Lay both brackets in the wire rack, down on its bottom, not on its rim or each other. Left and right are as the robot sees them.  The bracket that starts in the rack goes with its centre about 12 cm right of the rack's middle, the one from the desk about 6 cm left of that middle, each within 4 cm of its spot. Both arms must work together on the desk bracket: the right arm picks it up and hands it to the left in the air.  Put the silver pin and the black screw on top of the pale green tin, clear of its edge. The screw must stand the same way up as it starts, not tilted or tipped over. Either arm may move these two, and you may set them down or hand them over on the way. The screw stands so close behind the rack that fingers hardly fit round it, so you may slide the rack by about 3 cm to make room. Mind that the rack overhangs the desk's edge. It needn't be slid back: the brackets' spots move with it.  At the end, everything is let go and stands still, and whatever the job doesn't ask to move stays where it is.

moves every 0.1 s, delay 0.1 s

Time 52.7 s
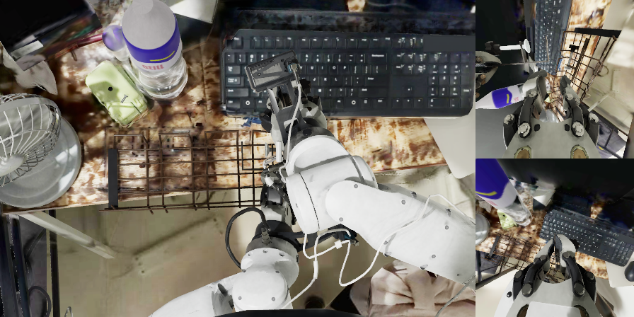C578 R515769334476562575594497533003e600739256 L519789305518555582515581443023e437761223

R492498494499503503499 L507497505501503502500
R493498495500502502499 L507497504501502501500e506501500
R494497496500502502499 L507497504501502501500e506501499
R494498495500502502499e487516491 L506499504501502501500
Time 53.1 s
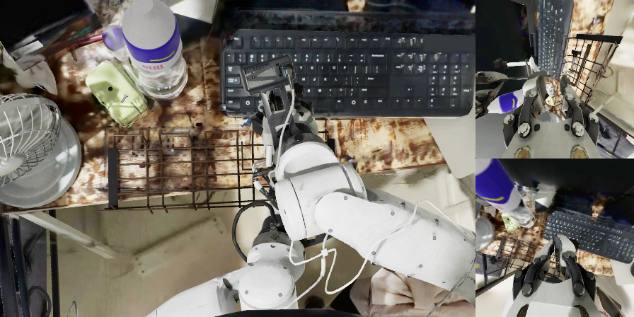C578 R512767332477561576596500529003e596743254 L522788307521553582511582444023e438761225

R494498496500502502499e485519488 L505498504501502501500
R495501495 L502498503
R498501497 L501499501
hold
